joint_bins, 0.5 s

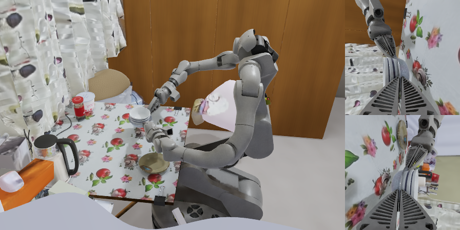R joints -65 -51 -15 -82 -57 57 -4, 517 -121 93, 45 84 -31, 14 28 95, 3. L joints 66 46 24 -98 53 -37 -8, 513 1 93, 46 -83 -31, -15 27 -95, 3. Camera 147 1563 1251, 11 -82 -56, -99 -13 0

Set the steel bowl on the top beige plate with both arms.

122 138 122 101 131 116 146 0 177 157 94 106 121 136 147 0
